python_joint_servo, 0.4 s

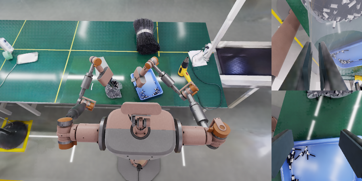R joints 162 -99 -140 -53 61 92 -58, 503 52 175, 3 36 -93, 95 29 14, 57. L joints -127 -86 112 -87 -52 119 -112, 481 236 172, -26 -40 -88, 93 -36 -10, 8. Camera -189 6 1354, 47 3 -88, 3 -100 -1
right.servo_j([2.834, -1.729, -2.451, -0.919, 1.062, 1.613, -1.019])
right.gripper.move(0.057)
left.servo_j([-2.214, -1.498, 1.951, -1.524, -0.902, 2.081, -1.954])
left.gripper.move(0.008)

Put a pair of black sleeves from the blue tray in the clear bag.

right.servo_j([2.869, -1.751, -2.520, -0.799, 0.961, 1.754, -1.403])
right.gripper.move(0.055)
left.gripper.move(0.003)
